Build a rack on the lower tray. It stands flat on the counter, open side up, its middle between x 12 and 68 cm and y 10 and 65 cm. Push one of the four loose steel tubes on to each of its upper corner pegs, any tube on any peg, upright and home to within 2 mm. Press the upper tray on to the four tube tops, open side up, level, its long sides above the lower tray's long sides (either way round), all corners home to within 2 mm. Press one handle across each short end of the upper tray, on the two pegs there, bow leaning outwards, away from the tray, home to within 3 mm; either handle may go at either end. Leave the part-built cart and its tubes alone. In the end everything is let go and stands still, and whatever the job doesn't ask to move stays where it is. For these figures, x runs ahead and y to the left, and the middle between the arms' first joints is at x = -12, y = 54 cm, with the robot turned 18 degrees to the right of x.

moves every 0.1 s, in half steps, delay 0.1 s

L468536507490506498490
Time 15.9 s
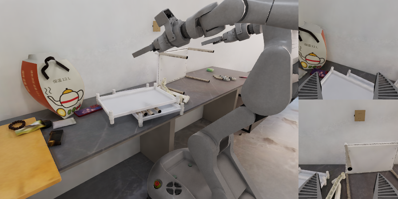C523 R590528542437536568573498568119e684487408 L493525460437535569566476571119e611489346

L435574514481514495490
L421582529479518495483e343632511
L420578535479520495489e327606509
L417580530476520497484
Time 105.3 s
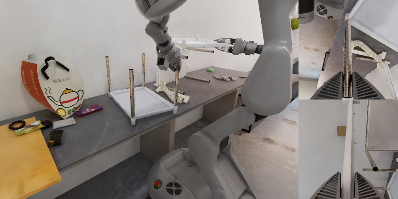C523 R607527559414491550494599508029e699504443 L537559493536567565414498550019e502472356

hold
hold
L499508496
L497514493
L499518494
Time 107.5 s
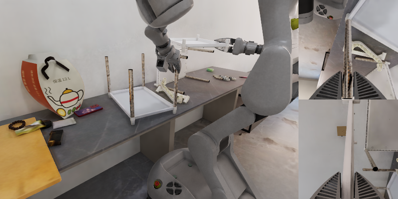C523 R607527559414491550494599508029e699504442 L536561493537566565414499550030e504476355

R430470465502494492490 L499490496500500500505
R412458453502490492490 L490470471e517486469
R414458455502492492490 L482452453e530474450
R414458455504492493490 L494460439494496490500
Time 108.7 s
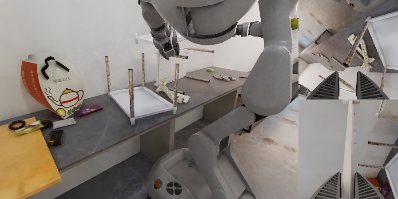C523 R558510534406507534512598513029e693508441 L529537476532557576410542506039e527484336

R412476463506490491490 L488472473486446447500
R414480464506490491490 L486468472484442443500
R412480463506490491490 L484468470485438441500e552430444
R415480466506492493490 L487474468483438441500e558428446
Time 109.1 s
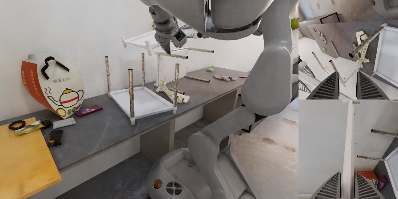C523 R540508524405515527519597516029e686516449 L528528473523553582433569475039e535480329

R418482471508492494490 L495480468484444443500
R430488475505494495490 L494476472486448445500
R441496482505496497490 L494474474488448446500
R455506490 L494474474488452444500
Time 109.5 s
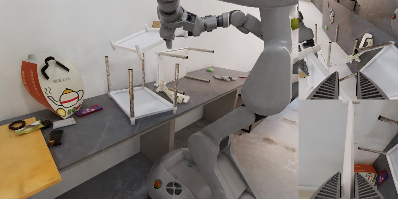C523 R525508516404519522523595520029e675523456 L526521468512553584480584450039e547469321

R463516491500500498490 L492472472491454442500
R471520491 L490474471493456441506
R473522492 L492476472494456439506
R484512498 L490476471496458437508
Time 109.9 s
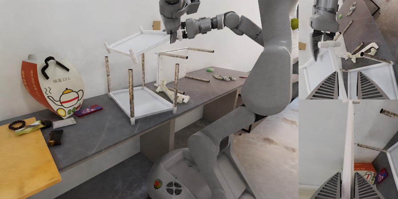C523 R518512513404520521525595521029e669525456 L526514463508554584531579447042e557462317

R493502503 L490476471498462436506
R499496504 L488476471500462436507
R499496504 L488478471500462436505
R499496504 L491478469500462436507
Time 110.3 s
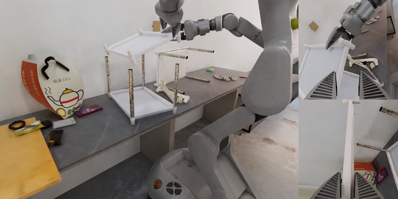C523 R517513513404520521525595520029e669525455 L524506459508550586575554462051e566457316

R499496504 L493478470500462436506
L493478470501462434507
L490478471499462434505e531452501
L488478471498464436507e526450502
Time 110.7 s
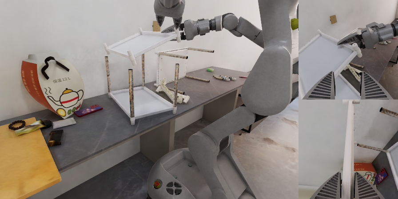C523 R517513513404520521525595521029e668525456 L522499454507544589598514486058e574450315

L489480469498464436506
L493492478499478461500
L496506489499492487500
L499504498
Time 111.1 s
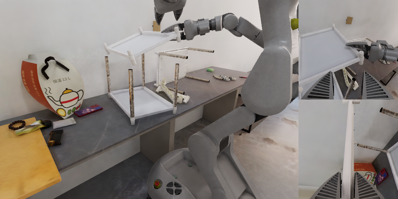C523 R517513514404520521525595521029e668525456 L520495450504542590598481504064e578443316

hold
hold
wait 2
R495508497
R491516494
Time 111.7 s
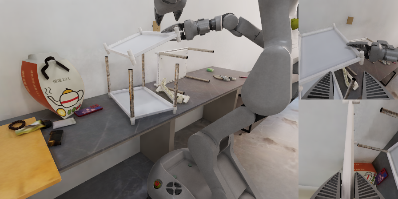C523 R517513513404520521524595521029e668525455 L520495450504542591598480505064e578443316

R489524493
R491524496
R493520496
R493514496
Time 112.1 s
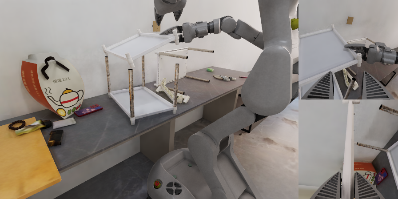C523 R515516512404520521524595521029e668525454 L520495450504542591598480505064e578443316

R493512496
R495510497
R495510497
R495508497
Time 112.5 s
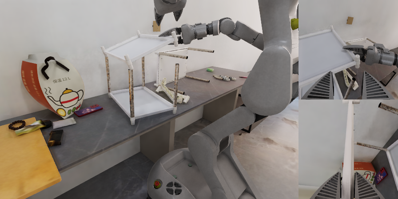C523 R513518511404520521524595521029e667525454 L520495450504542591598480505064e578443316

R497508497
R497506497
R497506497
R495508497
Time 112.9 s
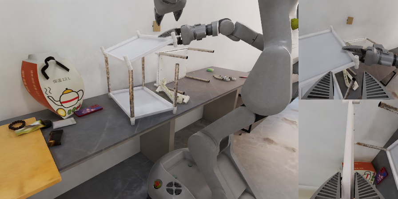C523 R513518511404520522524595521029e667525453 L520495450504542591598480505064e578443316

R497506497
R500506498
R500506498
R500506498
R500506498
R500504498
R500504498
R500504500
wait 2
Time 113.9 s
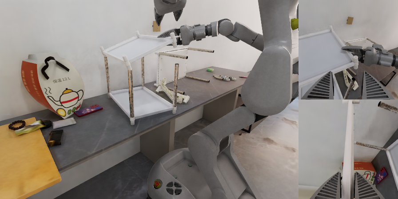C523 R512519511404520522524595521029e667525453 L520495450504542591598480505064e578443316

hold
hold
R507520504496500509490
R513540507492500519490
R520552511490502518490
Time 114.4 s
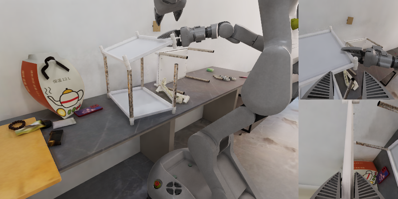C523 R512521511403515521519596519029e668525452 L520495450504542591598480505064e578443316

R522552513490502516490
R520548513491502514490
R518546512491502514490
R516540512493502513490
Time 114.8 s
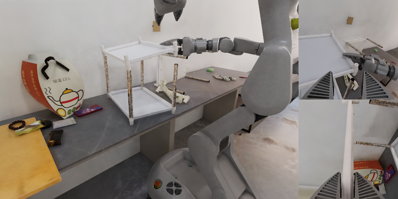C523 R515530512402505520507599513029e672523450 L520495450504542591598480505064e578443316

R512536511496502509490
R510526509496500507490
R508518510497500505490
R504506507
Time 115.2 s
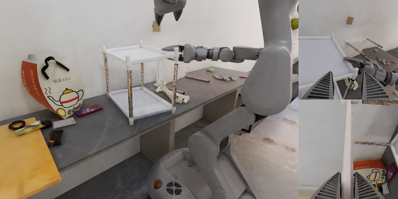C523 R517536513402500520501600509028e672523450 L520495450504542591598480505064e578443316

R501496506
R501494506
R501494506
R501494504
R501494504
R501494504
R501494504
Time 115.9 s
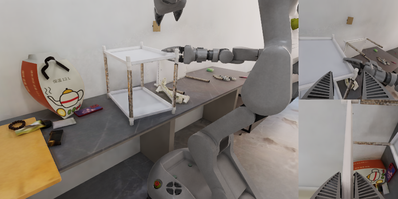C523 R517537513402499520501600508028e672523450 L520495450504542591598480505064e578443316

R501496502
R500496502
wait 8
R498500500
R498502501
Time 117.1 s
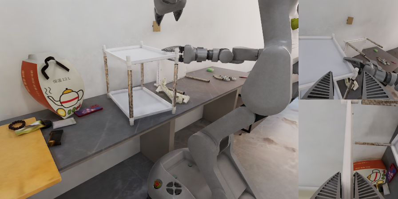C523 R517536513402499520500600509028e672523450 L520495450504542591598480505064e578443316

R498502500498498500490
R498504500
R500506500
R500506500
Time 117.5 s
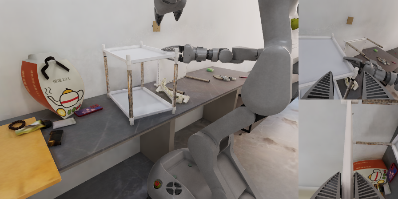C523 R517536514402498520500600508028e672523451 L520495450504542591598480505064e578443316

R500504500
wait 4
R500500498
R500502498
hold
hold
R501500496
R503500497
R503502497
hold
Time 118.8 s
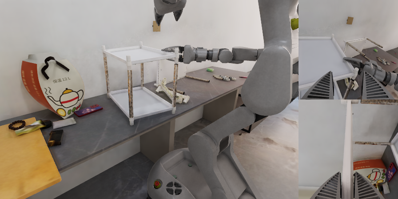C523 R517537513402499519500600508028e672523451 L520495450504542591598480505064e578443316

hold
R500502498500502500490
hold
hold
hold
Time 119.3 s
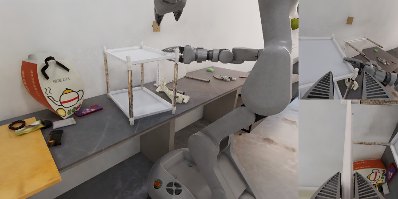C523 R518537513402499520500600508028e672523450 L520495450504542591598480505064e578443316

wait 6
R500502500
R500504502498500500490
R500506502
R500510502496500501490
R500512502
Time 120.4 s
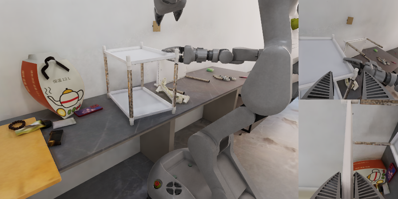C523 R517538513402499520500600507028e672523450 L520495450504542591598480505064e578443316

R500508500497500503490
R500506500
R500506500497498503490
R500508502
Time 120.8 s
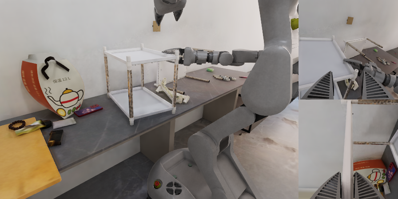C523 R518539513402497521499600505028e671523450 L520495450504542591598480505064e578443316

R498504501
hold
hold
hold
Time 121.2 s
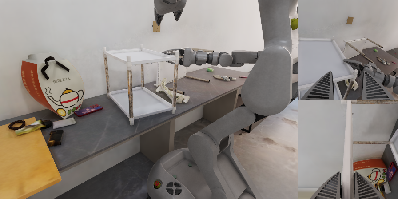C523 R518540513402497520498600505028e671523450 L520495450504542591598480505064e578443316

hold
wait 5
R502506500
R502510500500502502490
R502510500
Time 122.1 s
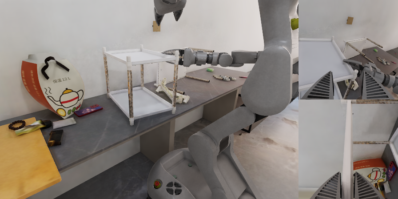C523 R518541513402497520498600504028e671523450 L520495450504542591598480505064e578443316

R500510502
R498510501
R498508500
R499504498501500502517
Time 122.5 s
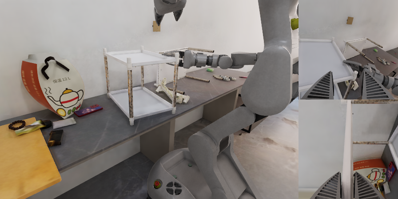C523 R518543514402496520497600504028e670524450 L520495450504542591598480505064e578443316

R499502498501500502517
R499502498500500500526
R499506498500500498514
R533506489500500498507
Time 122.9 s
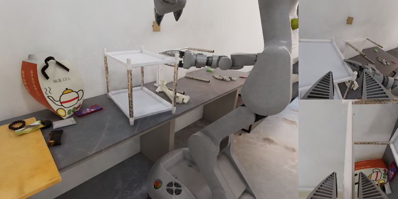C523 R518543514402495520496600504050e671523450 L520495450504542591598480505064e578443316

R566506482
R584518484501500494500
R582524484502500490500
R569538502509500479500
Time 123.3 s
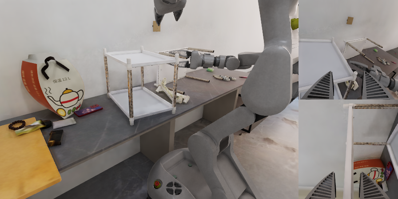C523 R529544512402496521497600506054e679520449 L520495450504542591598480505064e578443316

R560552516513500470500
R546568539522502458500
R539580552526502449500
R532578559529504445500
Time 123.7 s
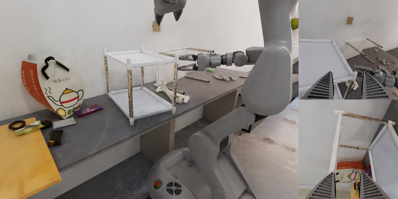C523 R540555517404517522521596517054e687516450 L520495450504542591598480505064e578443316

R527576553531506446500
R519568541535508448500
R512566527535510448500
R507560514534514450500e453520473
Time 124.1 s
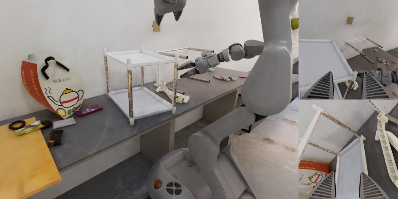C523 R545573526418547533557574536054e686517452 L520495450504542591598480505064e578443316

R503554507536516453500
R499554494535516455500
R499558494537518455500
R497558493537518457500
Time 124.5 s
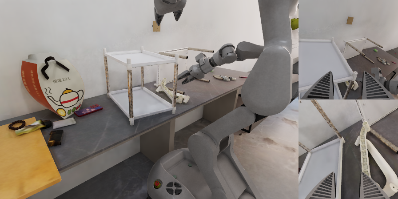C523 R547586526442561554581538544054e675520446 L520495450504542591598480505064e578443316

R496558493535518457500e383506440
R495532497520512476496e424502464 Le500498500
R487536493510508484500
R496522509509506490500e468510515 Le500498500
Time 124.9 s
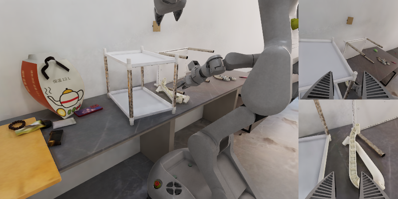C523 R547597525463560571591508541051e658522439 L520495450504542591598480505064e578443316

R489530512514506485500
R486540534513506487500
R477546548509504490500
R475540564505502497500e432500511
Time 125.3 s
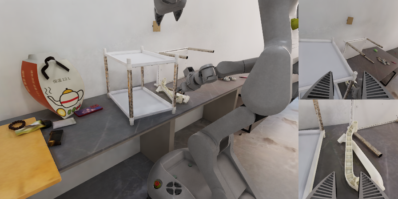C523 R546605528471558576592496538050e648524443 L520495450504542591598480505064e578443316

R473540572e432498511
R484526533
R491504510
R499496504
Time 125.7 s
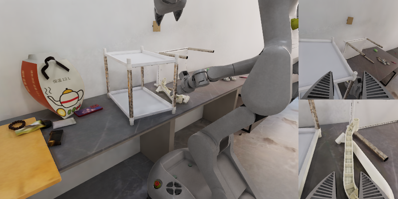C523 R542612538472557577593495537050e638524445 L520495450504542591598480505064e578443316

R501496504
R501496504
R501498502
hold
hold
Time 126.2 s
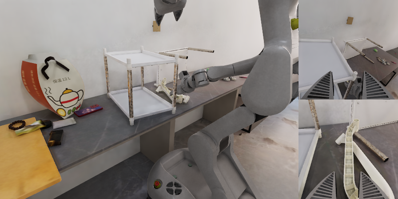C523 R542611538472557577593495537050e638524445 L520495450504542591598480505064e578443316

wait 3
R495514521500500500495
R491530541500500500495
R484532550498500500495
R483528547
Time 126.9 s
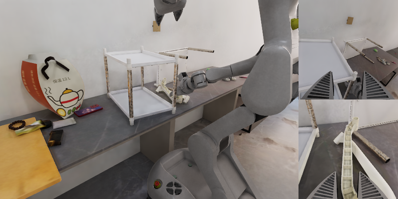C523 R541616543472557577593495537044e635525448 L520495450504542591598480505064e578443316

R483522539e458496523
R486520534e459494519
R485514519
R488508518
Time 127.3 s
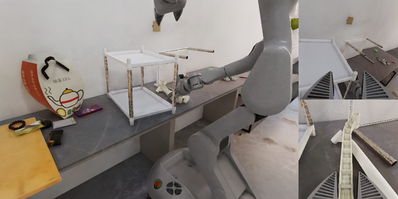C523 R539621551472558577593495537042e628524453 L520495450504542591598480505064e578443316

R491502512502500500494
R497500505502500500494
R498498501500500500461
R498498501500500500464
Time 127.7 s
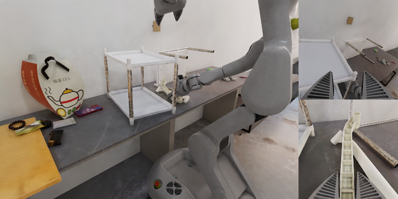C523 R538622552472557577593495537034e626524455 L520495450504542591598480505064e578443316

R498500500500500500468
R498500500500500500468
R498498500500500502468
hold
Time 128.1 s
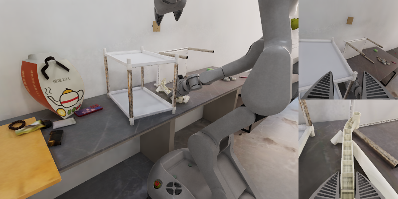C523 R538622552472557577593495537032e626524455 L520495450504542591598480505064e578443316

hold
R502504499
R502504499
hold
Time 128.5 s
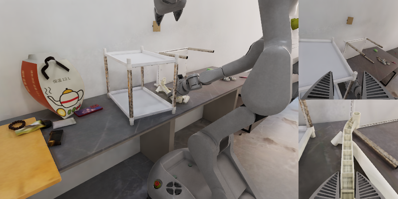C523 R537621553472557577593495537032e626524455 L520495450504542591598480505064e578443316

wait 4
R500470500
R500440500
R503422497502498500490
R502420492504494501490 Le504518499
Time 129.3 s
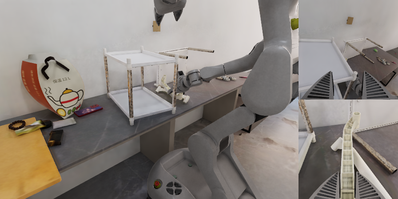C523 R538614553472557577593496537032e631525452 L520495450504542591598480505064e578443316

R503410488509486504490 Le504522499
R506402485513480507490
R507398479516474510490e594498466
R508392475518470512490e600492474
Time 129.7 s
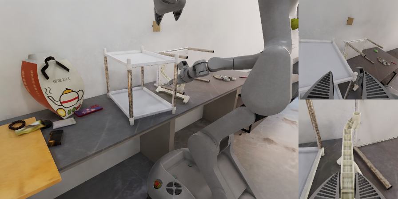C523 R537594551461550577589498546032e645526449 L520495450504542591598480505064e578445316

R511392470515466514490 L503498515503498497500
R509388469515460514490 L503494531508494494500
R506386466513454513490 L504486561518490486500
R501384459513452515490 L504480581525486481500
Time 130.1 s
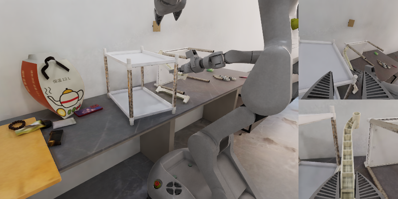C523 R537571546437536568574502568032e666524449 L520495454502538592597476508064e577448316

R498380454513448515490e606468549 L504476591529484480500
R497378452512446517490 L503474593529484482500
R491378451512448517490 L501476593529484482500
R487382452511450515490 L501478593531484482500
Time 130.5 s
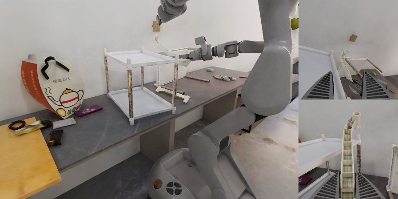C523 R536546537412522543545503589032e686518459 L521492471496521598590459513064e570463317

R479384458511452515490 L497484592530484484500
R472384461511456515490 L494486589530484484500
R460382470509460514490 L490492588528482484500
R453382475507460514490 L488496588529480482500
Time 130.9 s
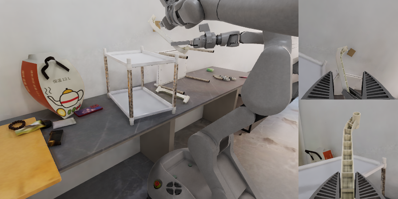C523 R532524528401510513513501599032e691515475 L522492490487503599582444513064e566485324

R449386480509462512490e442516591 L486498587529480482500
R448388484509464512490e430514590 L484500587531480482500
R466426496506480508490 L482494551519488490500
R485470503503496503490 L482490516507494497500
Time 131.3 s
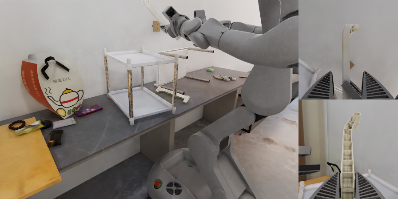C523 R523503523401501488488497599032e682517490 L522493506475488596573432511064e568506339

R496498499 L489494502
R497502497 L496496501
R499502498 L498496501
R499502498
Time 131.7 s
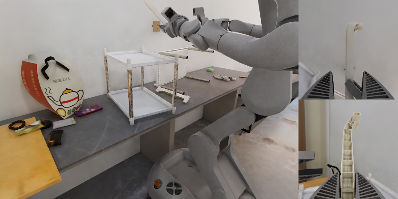C523 R522501524401501487487496599032e680517493 L520493507473487595572432511064e569509342

hold
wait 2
L493492523502500500495
L487486548502500500495
L486486562500500500492
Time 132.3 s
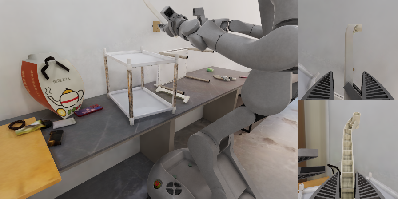C523 R522501524401501487487496599032e680517493 L519491510473486595572431511061e567511345

L485486564500500502495
L484488558500502502494
L486490552
L492492543
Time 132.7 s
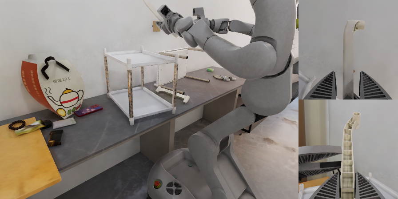C523 R522501523401501487487496599032e680517493 L515489521473486595572432511052e562519357

L494494536
L497500520500500500488
L502502509500500500488
L502504500500500500495
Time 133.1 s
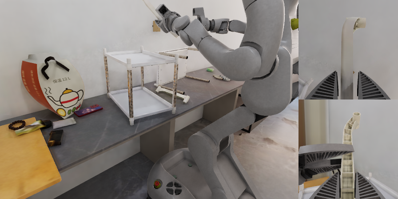C523 R522501523401501487487496599032e680517493 L514488527473486595572431510041e559522363

hold
hold
hold
L500502500500500500463
